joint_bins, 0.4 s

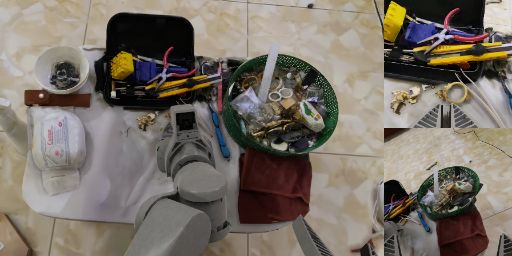R joints -99 11 28 -168 62 -66 -29, 349 -279 236, 78 -2 -63, -32 -87 -37, 119. L joints 29 -17 32 -59 -34 32 50, 619 -70 20, 64 5 -77, 8 -100 0, 8. Camera 299 -19 849, 35 -10 -93, -8 -99 7

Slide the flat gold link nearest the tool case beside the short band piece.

128 128 128 128 128 128 128 253 129 128 128 126 128 129 129 17
